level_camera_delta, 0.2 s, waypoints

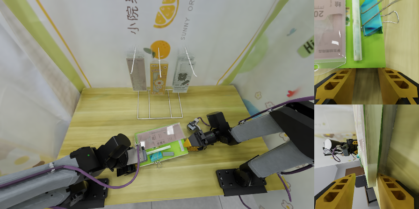R 153 577 163, -93 24 -27, 24 97 2, 41. L -72 604 102, 54 83 11, 23 -2 -97, 43. Camera 620, 3 83 56, 100 -3 0

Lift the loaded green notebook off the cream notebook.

R501493499499497512499 L514486508503500494499
